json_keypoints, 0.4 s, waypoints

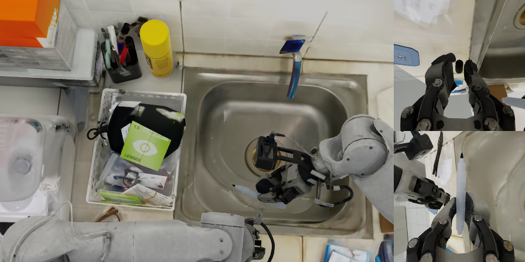R 349 -142 100, -32 71 -62, 81 -14 -58, 13. L 252 -128 42, 2 -33 -94, 100 -8 5, 12. Camera 235 -3 1118, 24 0 -97, 1 -100 0
{"right": {"points": [387.6, -227.7, 174.5, 335.6, -140.1, 109.0, 361.9, -144.7, 90.1]}, "left": {"points": [249.1, -87.7, 154.7, 267.7, -128.8, 42.4, 235.7, -126.3, 40.8]}}

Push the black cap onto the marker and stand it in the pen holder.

{"right": {"points": [387.7, -227.8, 174.4, 340.9, -141.2, 105.0, 357.0, -144.0, 93.5]}, "left": {"points": [255.4, -43.5, 211.8, 302.9, -83.7, 108.7, 285.3, -78.7, 100.6]}}
